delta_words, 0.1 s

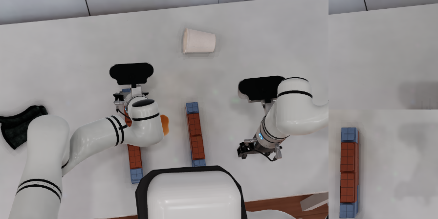R 214 1009 272, 0 100 0, 99 0 14, 46. L -96 1114 463, -18 84 51, 98 14 12, 32. Camera 1162, 0 94 35, 100 0 0

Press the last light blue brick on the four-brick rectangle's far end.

R right 0 open 1 L down 1 away 2 tipaway 0 close 14
